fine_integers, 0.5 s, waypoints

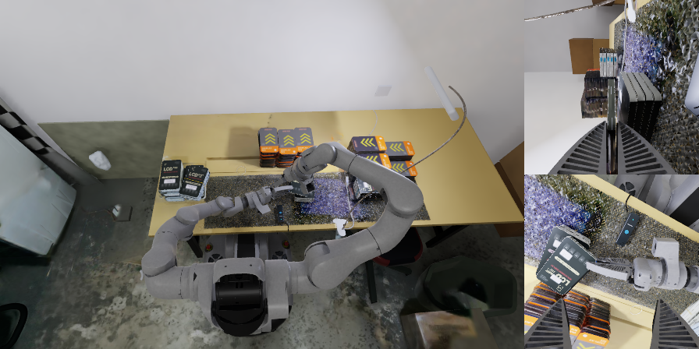R 490 -204 259, 33 16 -93, -43 91 0, 119. L 540 -236 77, 32 -94 -9, -2 9 -100, 11. Camera -170 -43 1379, 53 -3 -85, -5 -100 1
48989,-20403,25890,-6036,27029,1155,11925,53976,-23560,7723,-3492,21365,-19537,1138

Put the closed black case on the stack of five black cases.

48986,-20413,25886,-6022,27021,1159,12000,53739,-23635,7189,-3433,21403,-19555,0
